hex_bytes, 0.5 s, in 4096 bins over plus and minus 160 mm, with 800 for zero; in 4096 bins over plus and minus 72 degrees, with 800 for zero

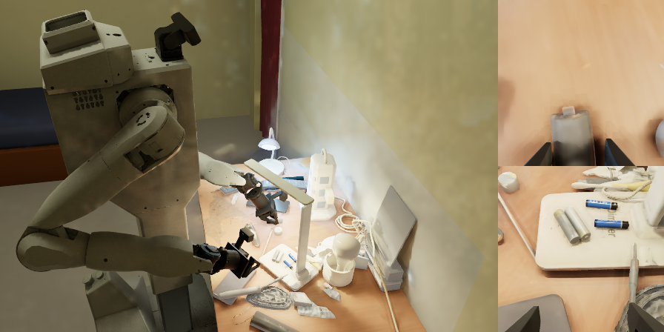R 8 1027 964, 62 58 53, 64 0 -77, 54. L 103 1127 1273, 55 84 -4, -5 -1 -100, 32. Camera 1141, 0 56 83, 100 0 0

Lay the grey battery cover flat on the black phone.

80080080080080080065D8018128017F97FF80CCF6
